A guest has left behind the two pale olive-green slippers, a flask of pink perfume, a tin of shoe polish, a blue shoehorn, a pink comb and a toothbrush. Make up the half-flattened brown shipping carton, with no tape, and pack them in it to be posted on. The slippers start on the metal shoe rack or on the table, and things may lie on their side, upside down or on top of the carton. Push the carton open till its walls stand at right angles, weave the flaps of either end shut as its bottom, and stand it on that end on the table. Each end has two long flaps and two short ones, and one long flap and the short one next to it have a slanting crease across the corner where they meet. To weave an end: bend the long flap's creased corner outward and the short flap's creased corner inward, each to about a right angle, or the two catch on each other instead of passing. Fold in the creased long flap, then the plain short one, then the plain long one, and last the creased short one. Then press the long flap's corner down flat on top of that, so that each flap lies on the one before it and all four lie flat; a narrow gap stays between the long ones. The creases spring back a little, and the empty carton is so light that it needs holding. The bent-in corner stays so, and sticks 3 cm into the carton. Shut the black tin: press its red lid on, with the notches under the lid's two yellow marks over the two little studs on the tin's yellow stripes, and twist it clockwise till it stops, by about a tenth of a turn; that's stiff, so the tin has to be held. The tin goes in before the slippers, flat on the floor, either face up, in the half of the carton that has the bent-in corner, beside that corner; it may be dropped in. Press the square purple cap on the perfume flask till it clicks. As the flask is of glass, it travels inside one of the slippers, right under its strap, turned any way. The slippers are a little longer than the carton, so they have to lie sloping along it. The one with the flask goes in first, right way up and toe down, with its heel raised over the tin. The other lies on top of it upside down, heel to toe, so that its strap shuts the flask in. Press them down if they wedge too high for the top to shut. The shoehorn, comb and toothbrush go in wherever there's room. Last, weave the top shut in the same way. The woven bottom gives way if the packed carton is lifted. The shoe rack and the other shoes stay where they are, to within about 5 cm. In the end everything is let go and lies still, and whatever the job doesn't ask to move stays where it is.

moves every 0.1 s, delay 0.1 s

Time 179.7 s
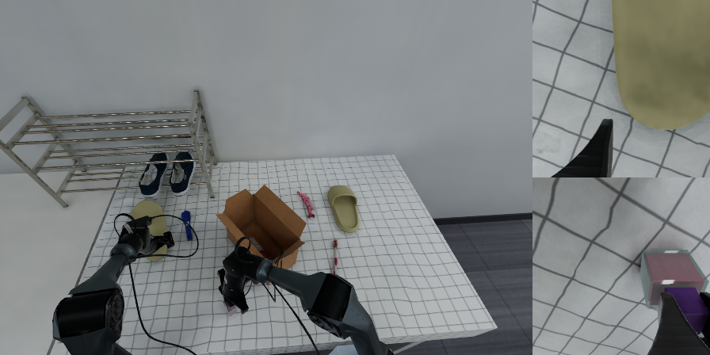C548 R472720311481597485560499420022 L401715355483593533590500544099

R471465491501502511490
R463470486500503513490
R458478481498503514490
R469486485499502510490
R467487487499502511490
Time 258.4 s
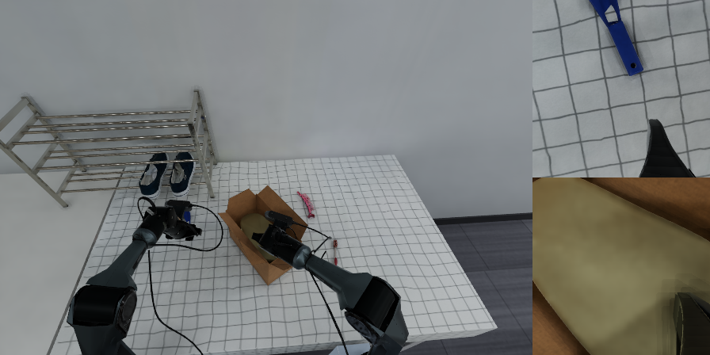C548 R510700352508590543592510463000 L431704364504595530600498492040

R509508493498526500500
R508508493498519500500
R507508494497511499500
R507509494496506497500
R506508494496504497500
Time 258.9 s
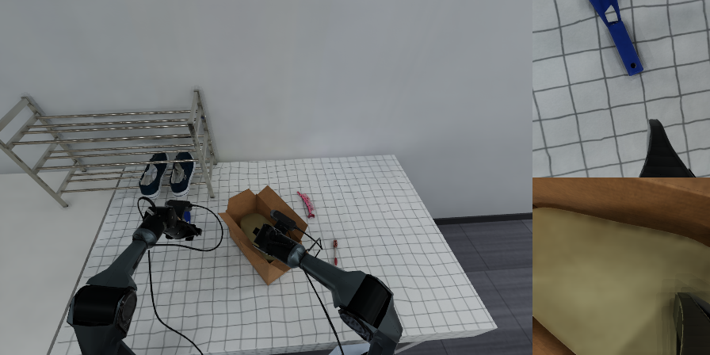C548 R510700352513590542583514446000 L431704364504595530600498492040

R506508494496504497500
R506509494496504496500
R506508494496504496500
R506508494496504497500
R506508494496504497500
R506508494496504497500
R505493494501503500500
R505477495506503504500
R504464495508503506500
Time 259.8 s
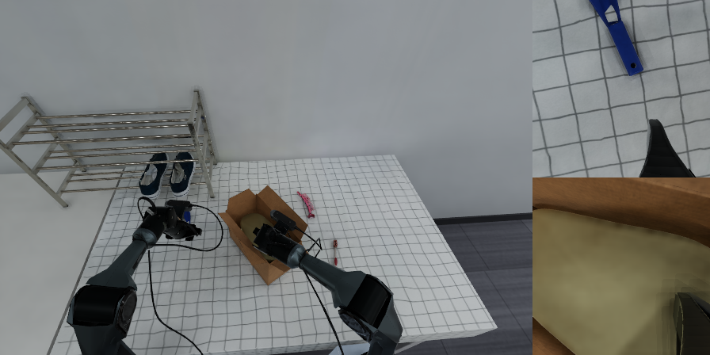C548 R511700351513590542582514444000 L431704364504595530600498492040

R501451498511502509500
R499447503512499509500
R498448504512497508500
R497460505507490503500
R497470504504483499500
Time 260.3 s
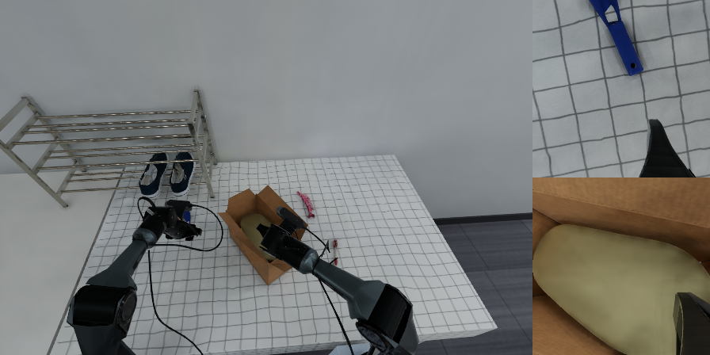C548 R512687349506587550582524447000 L431704364504595530600498492040

R497478503501478496500
R497481503500477497500
R498482503500477497500
R497481504501477498500
R495480505503476498500
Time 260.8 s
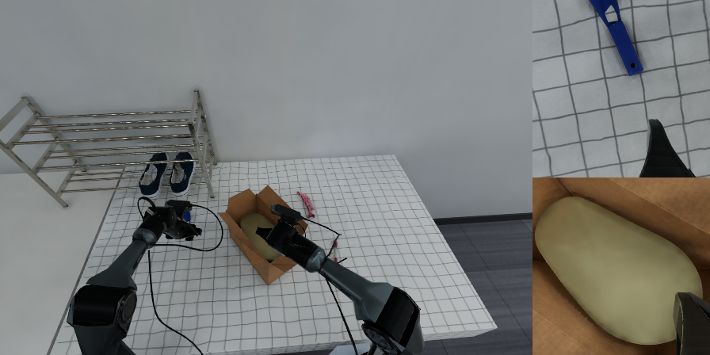C548 R513686348501589545596512475000 L431704364504595530600498492040

R494480506504476499500
R494479506505476499500
R495480506505476500500
R495480505505476499500
R495480505506476500500
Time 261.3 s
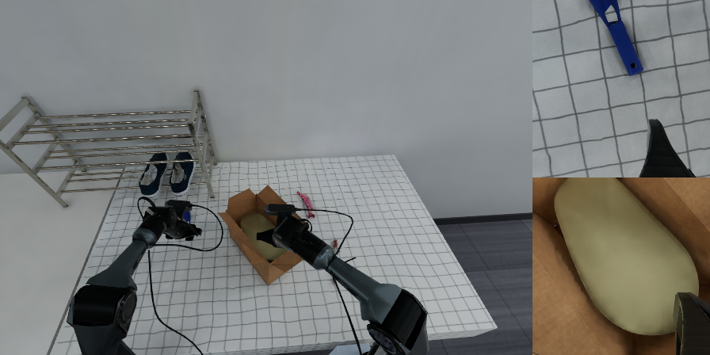C548 R512683349491590543600506508000 L431704364504595530600498492040

R495479505507476500500
R495477506508476500500
R495476506509476500500
R495476506510476500500
R495475507511476501500
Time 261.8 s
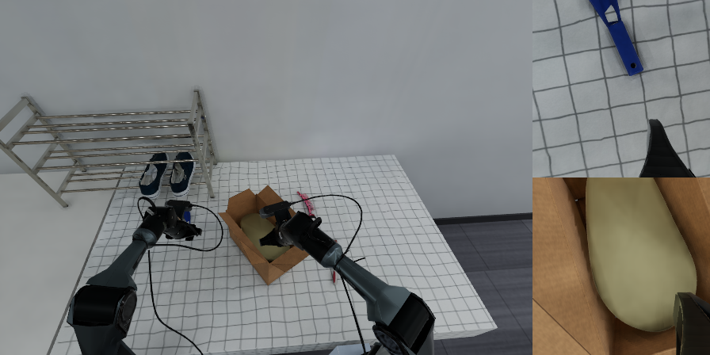C548 R511681349481589541591500541000 L431704364504595530600498492040

R495475507511476501500
R496477506510484502500
R497480506508492503500
R497482505506498504500
R498483506505500505500
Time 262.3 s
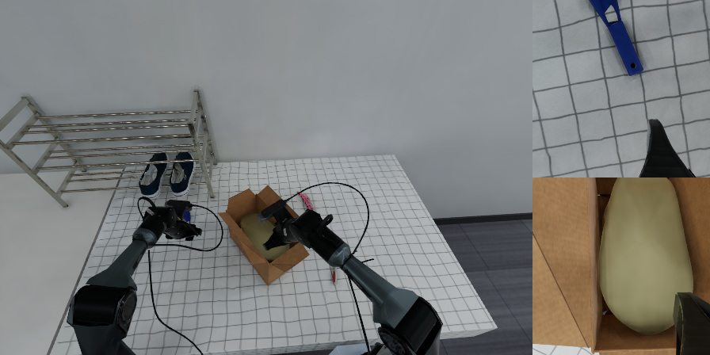C548 R511679350474588541580496560000 L431704364504595530600498492040

R498483506505500505500
R498483506505500505500
R498485504504500504500
R498488503503500503500
R498492502
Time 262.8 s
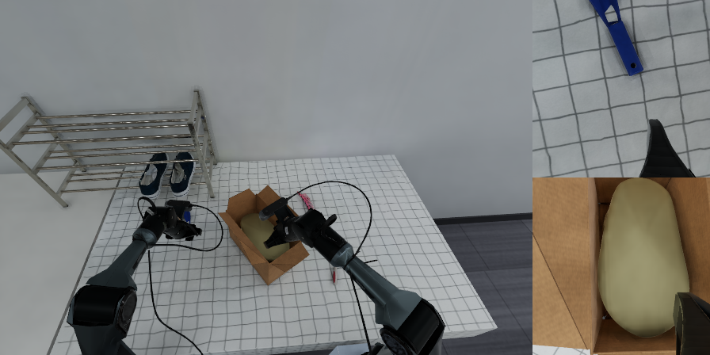C548 R511676351472586543580496560000 L431704364504595530600498492040

R499495502
R499498501
hold
hold
hold
R507498513501503501540 L496504505502496501522
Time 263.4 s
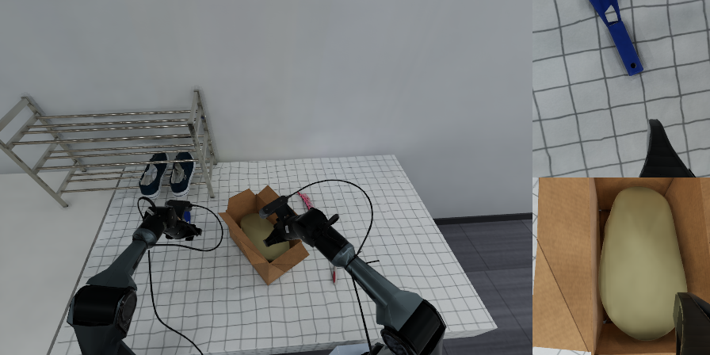C548 R510675351471585544580497560000 L431704364504595530600498492040

R515495526501505502540 L492509510503492502522
R520494536501507502540 L489513514504488503511
R514499526500505501540 L492511510503491502500
R516500525500505501531 L493512511503491502500
R520500527500505501515 L492512512504490502500
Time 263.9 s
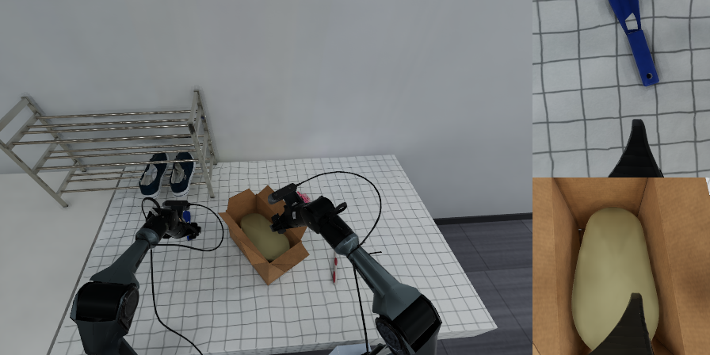C548 R516672362471582549585498553072 L428707367498594534600501503061

R524498533500506502500 L491515515505488502500
R518500524500504501500 L493511511504491501500
R518502523500504501500 L494512512504491501500
R521503526500505501500 L495513514505490500500
R526503532501506502500 L494515516506489500500
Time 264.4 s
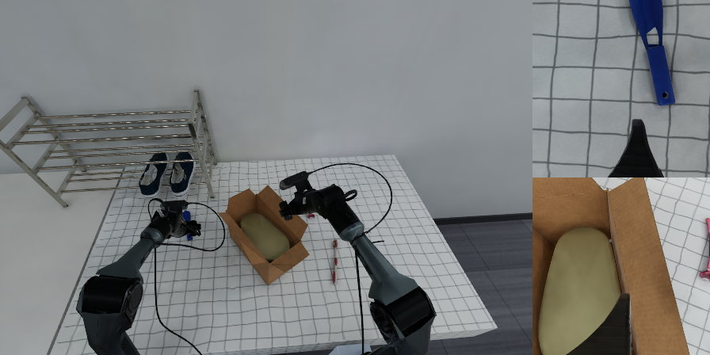C548 R525670373473581552589500546075 L425712372491592539598503517061

R519504524500504501500 L496512512505492500500
R519508524501503501500 L497512512506492500500
R520511527501503501500 L499514514507491499500
R524513533501504502500 L499517517508490498500
R517511524501503501500 L499513512506493498500
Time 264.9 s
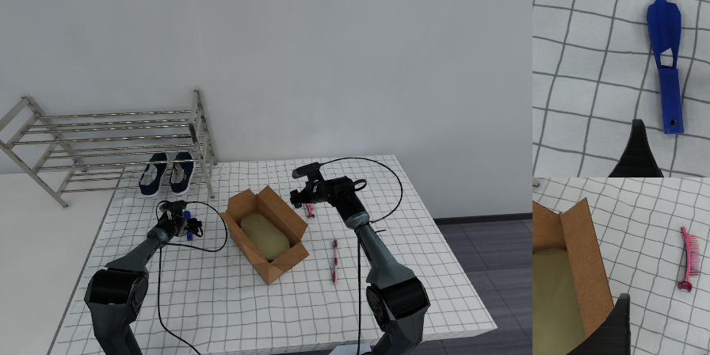C548 R534671385474579556592501540075 L423717377485588546595500530061

R514516523501503501500 L500507506503496499500
R513521525501503501500 L500503502
R516527530501503502500 L500502501
R516534530500503501500 L500502501
R513537528 L500502501
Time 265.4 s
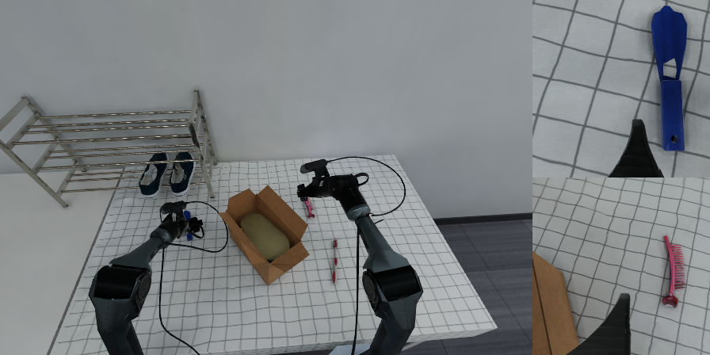C548 R540679396476577559593502536075 L423719379484587547594499534061

R509539526501502501500
R508542523
R507545520500502500500
R507548517
R505536510
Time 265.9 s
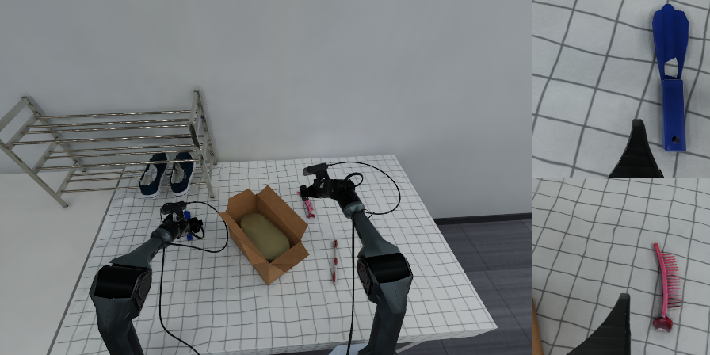C548 R543694406476575561594502534075 L423719379484587547594499534061

R506537508498502500500
R507540509
R508545510499503500500
R507539506
R507534503
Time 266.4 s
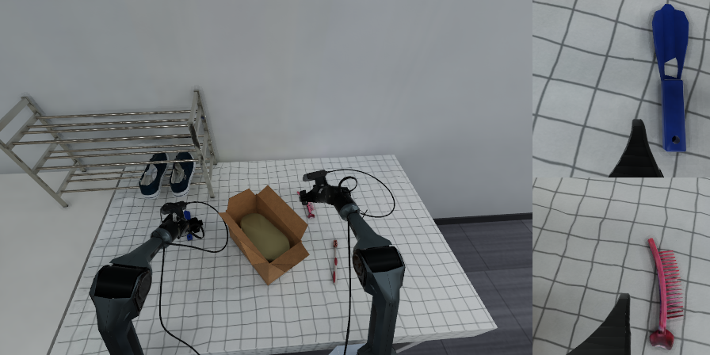C548 R546707411478575562595502531075 L423719379484587547594499534061

R506529502498501499500
R506527501
R505526500498502499500
R504524499
R504522499
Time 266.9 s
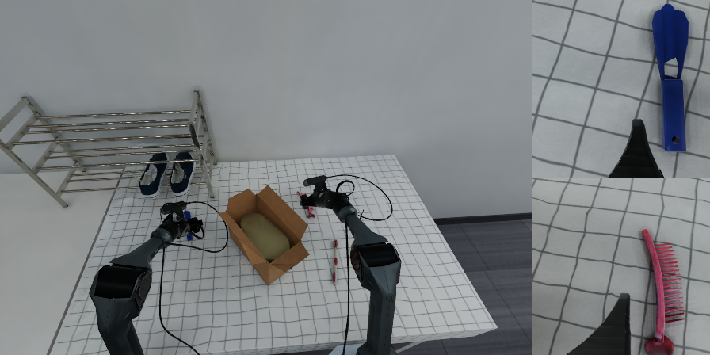C548 R548714412480575563595501530075 L423719379484587547594499534061

R504520498
R504519498
R503519498498501499500
R503519497
R502516497
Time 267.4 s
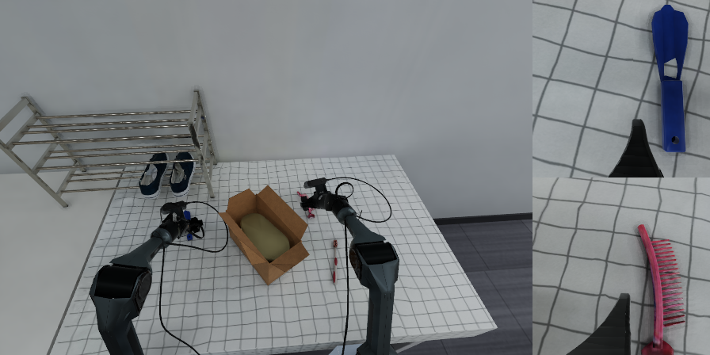C548 R549718413480575564596501529075 L423719379484587547594499534061

R501513496497501500500
R501511495497501500500
R501510496
R501510496
R501510496
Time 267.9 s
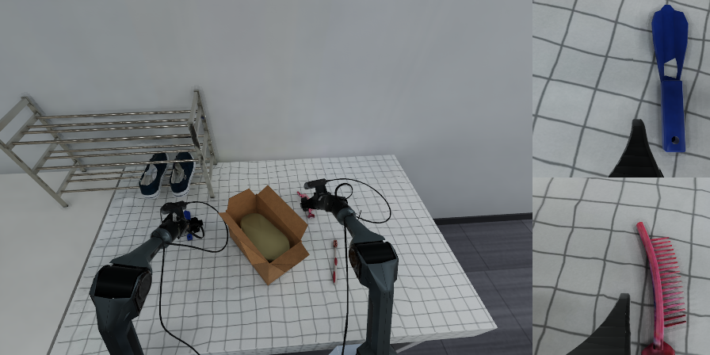C548 R549719413481575563596501528075 L423719379484587547594499534061

R501509496
R500507497
R500504498
hold
hold
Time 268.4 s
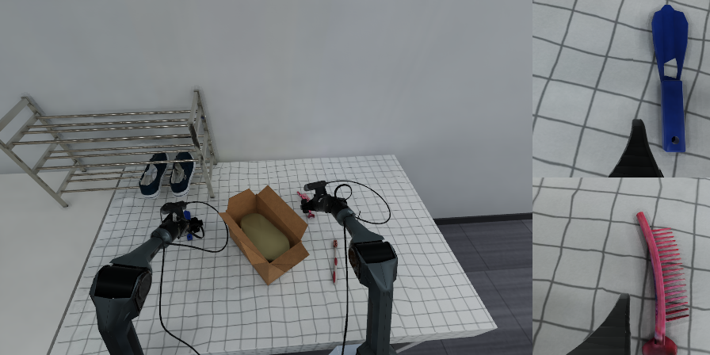C548 R549721412481576562596501528075 L423719379484587547594499534061

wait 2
R501508503 L501510502
R502516505 L502517504
R502520506 L502521504
R502517507 L502519503
R502512507 L502516502
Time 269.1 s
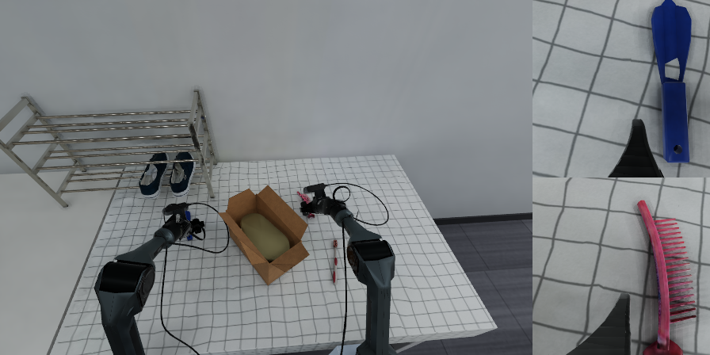C548 R549728413482577561596501528075 L423724381484586548594499534061

R502505506 L501512500
R502502506 L500511498
R502501506 L500510498
R501503506 L500511497
R501504505 L500512497
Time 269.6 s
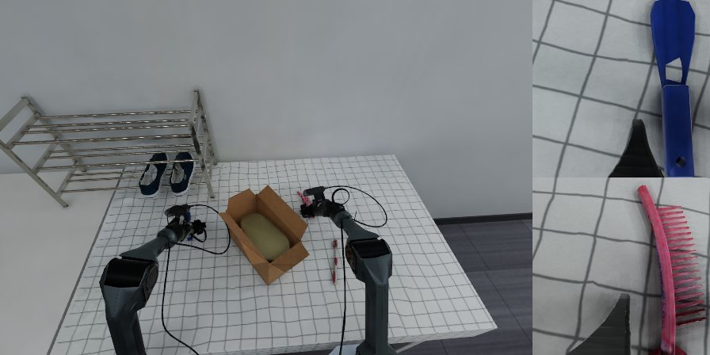C548 R550732413481577561596501528075 L424728382484586548594498534061

R501504505 L500513497
R501501504 L500510496
R501499504 L499507496
R502498503 L499504496
R501498503 L499504496
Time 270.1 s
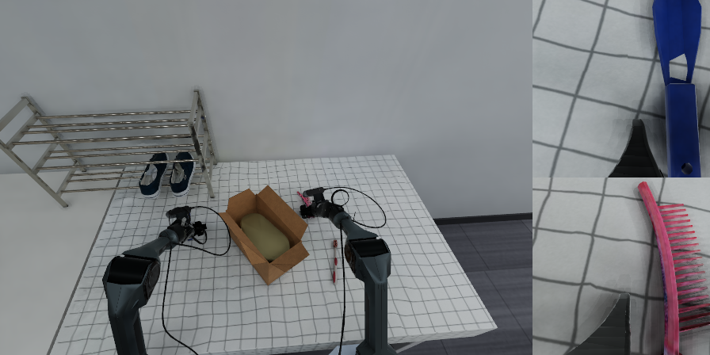C548 R550733414481577561596501528075 L424730382484586548594498533061

R502498503 L499504496
R501498503 L499504496
R501498502 L499503496
R501498502 L499502497
R500498502
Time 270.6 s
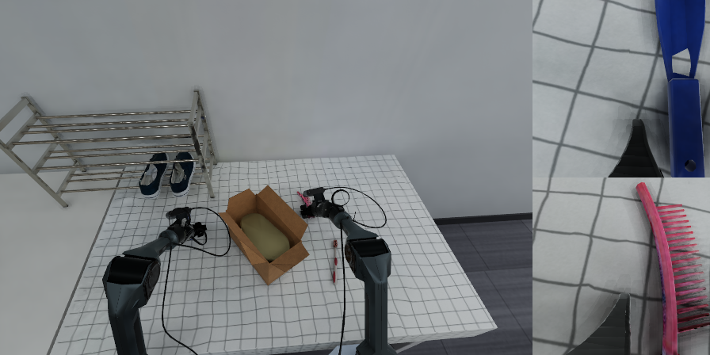C548 R550733414481577561596501528075 L424731381484587547594499534061

R500499501
hold
R500499500500500500460 L500499500500500500460
R500499500500500500460 L500499500500500500460
R500499500500500500460 L500499500500500500460
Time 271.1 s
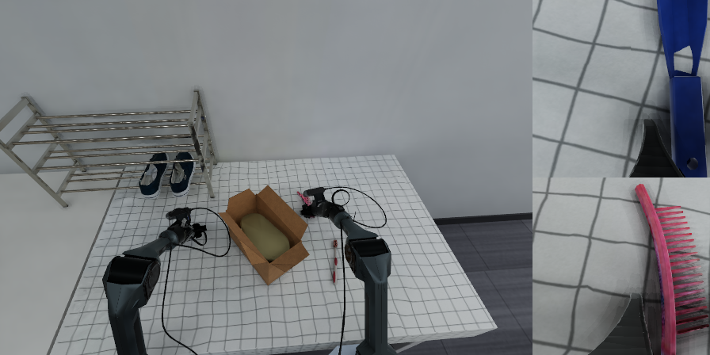C548 R550733414481576562596501528041 L424731381484587547594499534028

R500499500500500500460 L500499500500500500472
R500499500500500500467 L500499500500500500481
R500499500500500500467 L500499500500500500481
R500499500500500500467 L500500500500500500481
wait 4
R498477496 L500488499
R497454491500499501490 L501476497
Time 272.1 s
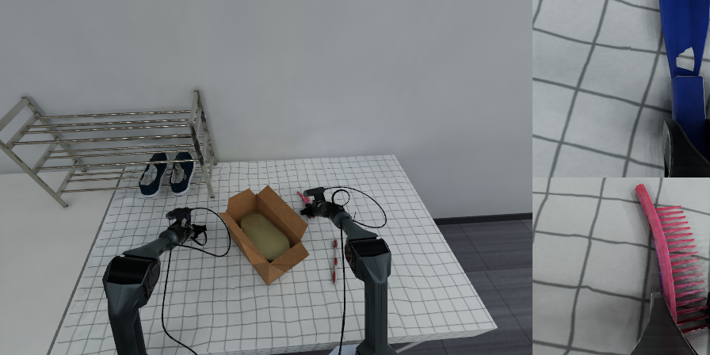C548 R550732414481577562596501528033 L424731381484587547594499534019

R491437487501497501490 L501465495
R484430485502495501490 L502460496
R481440484501495501490 L502471498
R480452483500495501490 L502483500
R479460482500495501490 L501493500
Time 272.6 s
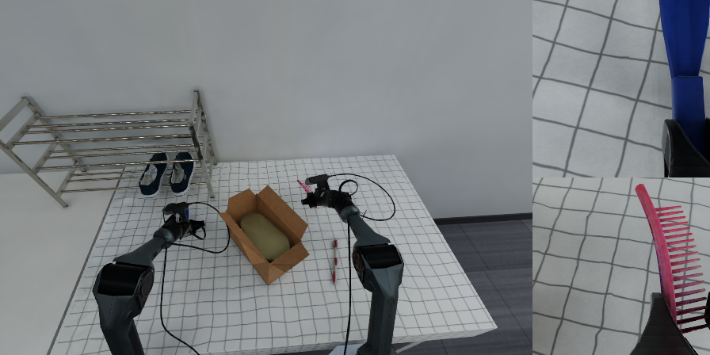C548 R547707410477574563595502531033 L424720379484587547594499533019

R484473486500496500490 L501495501
R486472485500496500490 L501495501
R486468483500496500490 L501495502
R484463481500496500490 L501495502
R486470485501497500490 L501496501
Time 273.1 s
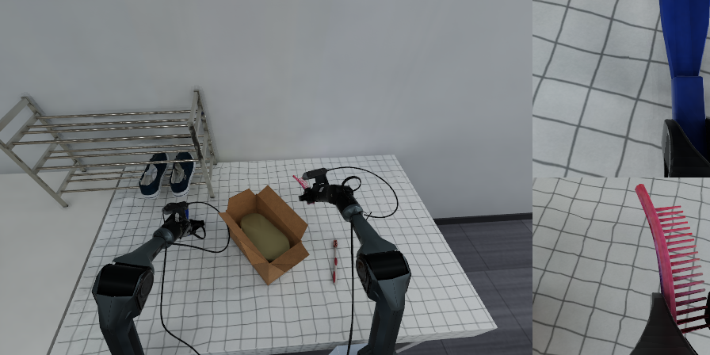C548 R542694405474574562593503535033 L424720379484587547594499534020

R486471483501497500490 L501498500
R486470479500496500490
R484467475499496500490
R487474481500496500490
R485475478499496499490
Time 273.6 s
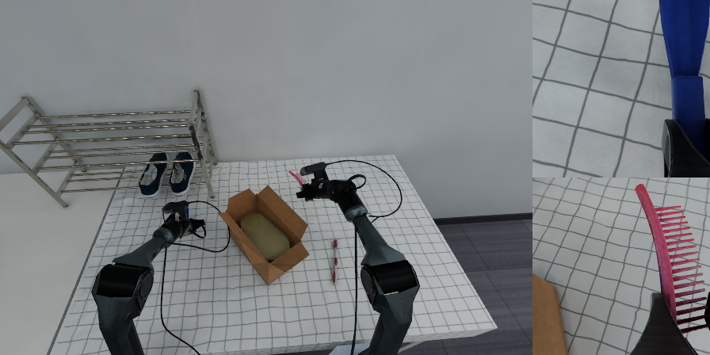C548 R537681398471572562592503539033 L424719379484587547594499534020

R483476475499496499490
R480473469498495499490
R484479477499496499490
R481484475498495499490
R477489471496495498490
